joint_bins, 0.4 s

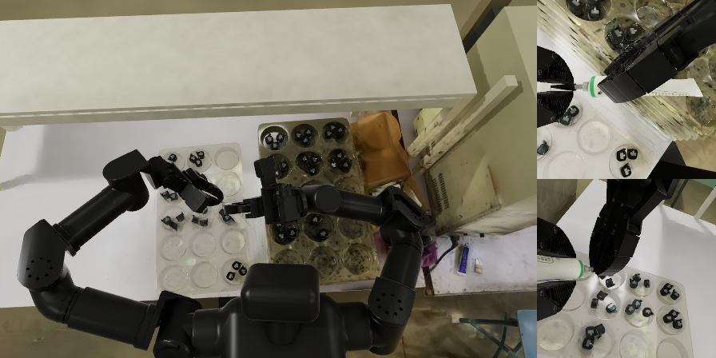R joints -63 -31 62 -125 -147 19 -68, 340 128 364, 19 66 -72, 32 -74 -59, 25. L joints 41 115 39 -116 28 -15 -58, 381 173 341, -4 -47 -88, -68 66 -32, 8. Camera 35 26 1406, 35 -2 -94, -5 -100 0

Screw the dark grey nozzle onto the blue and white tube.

128 128 128 128 128 128 128 0 127 128 128 125 129 131 128 0
